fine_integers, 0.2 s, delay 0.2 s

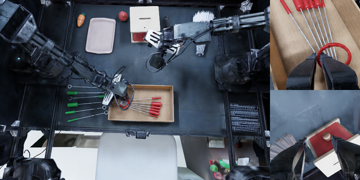R 71 -46 140, 25 31 -92, 26 89 37, 39. L -160 72 51, -27 -65 -71, -94 35 4, 5. Camera -312 20 831, 25 2 -97, 4 -100 -1
7057,-4583,13972,4468,28575,5155,3890,-15999,7195,5136,14023,-19824,5294,483

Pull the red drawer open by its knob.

13213,-1474,11218,-748,28833,180,4000,-17337,7093,3683,14600,-21451,4028,0
